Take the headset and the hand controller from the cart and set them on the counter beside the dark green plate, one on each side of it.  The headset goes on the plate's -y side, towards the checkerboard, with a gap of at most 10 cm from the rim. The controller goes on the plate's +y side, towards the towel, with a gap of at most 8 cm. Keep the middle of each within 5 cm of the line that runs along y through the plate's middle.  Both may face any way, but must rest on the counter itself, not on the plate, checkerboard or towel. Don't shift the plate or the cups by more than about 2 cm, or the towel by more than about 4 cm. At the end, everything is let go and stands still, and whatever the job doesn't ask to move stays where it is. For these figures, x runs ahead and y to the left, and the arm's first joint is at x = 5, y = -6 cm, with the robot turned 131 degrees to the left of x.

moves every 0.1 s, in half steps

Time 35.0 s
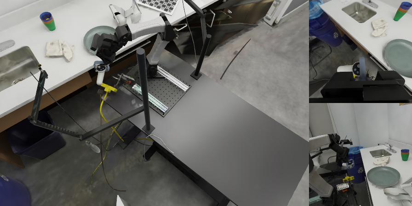C563 R429764450436576508513500599016

R365490583495528513490
R367494588495530513490
R367496593495530511490
R376506592497530512490
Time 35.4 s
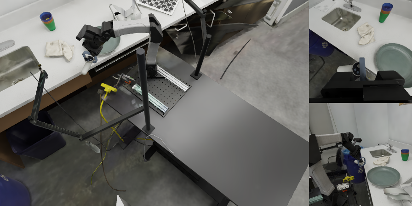C563 R409766467439576522535500594016

R383512591497530512490
R408526573499524513490
R426534560499522513490
R453532537499514513490
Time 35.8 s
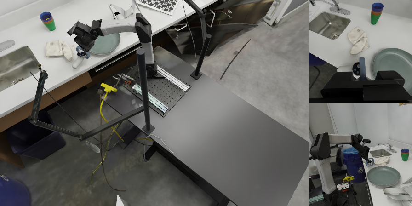C563 R396772479442576530547501588016

R468526521499510513490
R480516511500506511490
R491514507500504506490
R499516508
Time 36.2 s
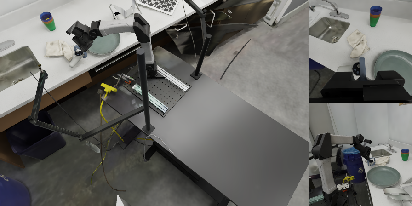C563 R393773480439573531549503587016

R501516507
R501518507
R501518507
R504516506
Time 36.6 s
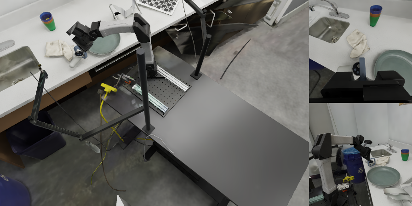C563 R393774480439573531549503587016

R502508505
hold
R497496501
hold
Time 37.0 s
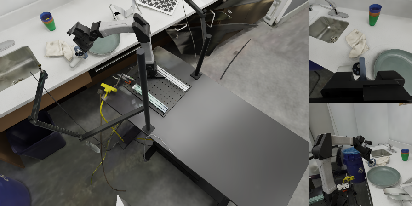C563 R393775481439573532550503587016

hold
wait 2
R501500503
R498502506
R493510512
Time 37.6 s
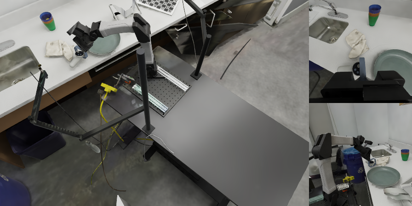C563 R393775481439573532550503586016

R489516517
R487526516
R487536512
R490538503501494498490
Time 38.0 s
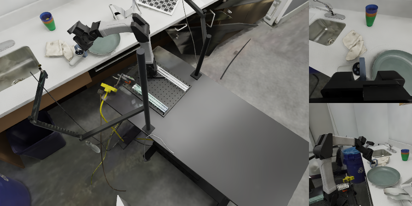C563 R392778485440572534553504585016

R491534496501492498490
R491524494500492500490
R491516494500492500490
R491510494500492500490
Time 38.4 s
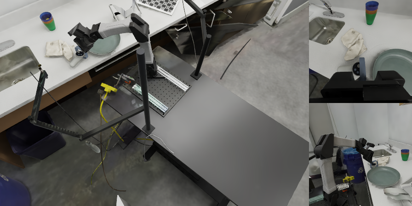C563 R391781485440572534553504585016

R494510493501492498490
R496510494499492497525
R499512493499492497525
R499512493499492497524
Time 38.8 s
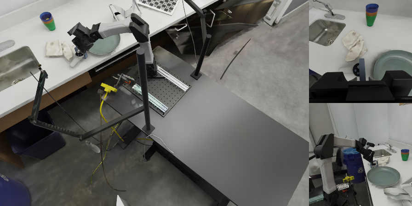C563 R390780485438571534553505585040

R503516493499492493500
R507518492499492491500
R509518493499494491500
R509514495499496493500
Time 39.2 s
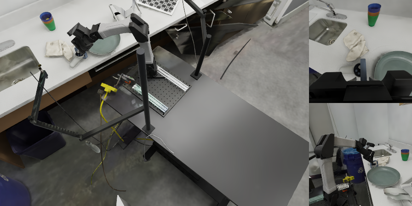C563 R389781485437571533550505586041

R510512497499498493500
R518498492
R528486490
R548454478
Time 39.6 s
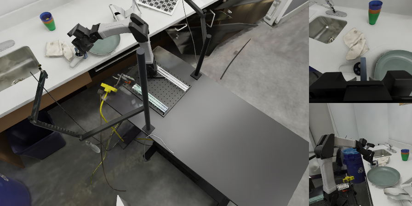C563 R391782484439573532550504587041

R565422468
R573394465
R569374463501502509500
R551386475503506510500
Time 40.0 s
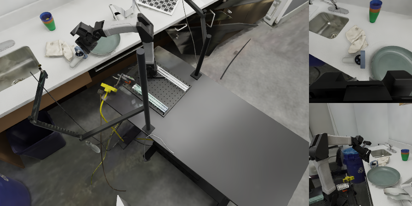C563 R400773479441575529547503588041

R538406487503508510500
R526436495502510505500
R522454498502508505500
R515458500501508507500
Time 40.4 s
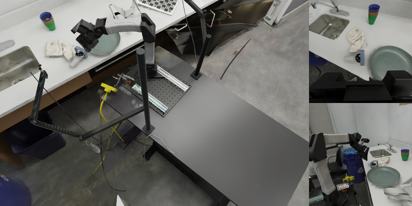C563 R402769478442575530547502588041

R509456499503508510500
R507454499502508512500
R507454499502508512500
R504456500502506512500
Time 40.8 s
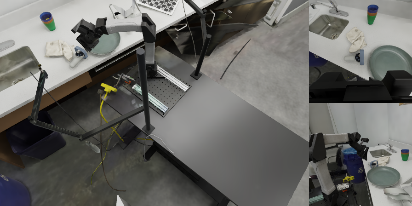C563 R403766478441575531549502587041

R502464501501504509500
R501482503
hold
R503510499
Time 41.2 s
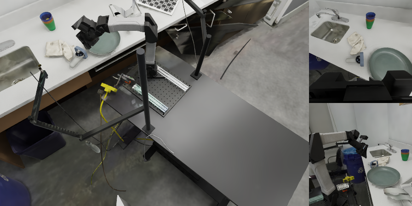C563 R403762478439572533550504586041

R500510500
R500510500
R498508499
R498508499
R498508499
R498508499
R498508499
R498508499
R498508499
R498508499
R498506499
R498506499
R498506499
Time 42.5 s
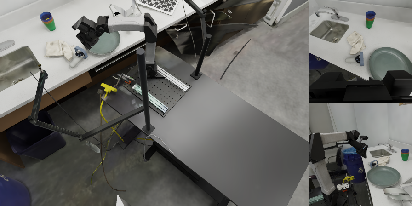C563 R403763478439572533550503586041

hold
hold
hold
hold
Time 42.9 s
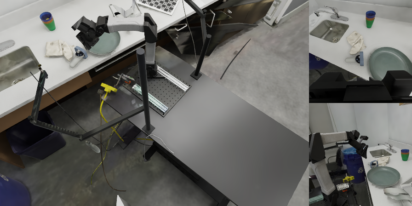C563 R403763478440573533550503586041

hold
hold
hold
hold
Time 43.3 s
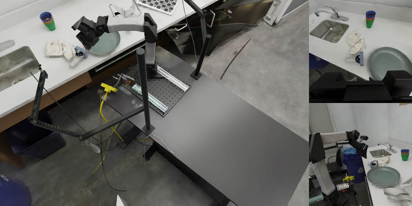C563 R403763478440573533550503586041

hold
hold
hold
hold
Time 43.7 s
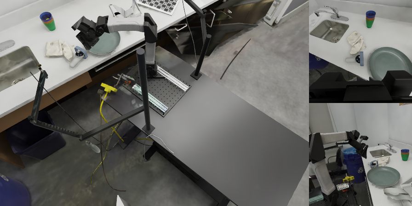C563 R403763478439573532550503586041

done
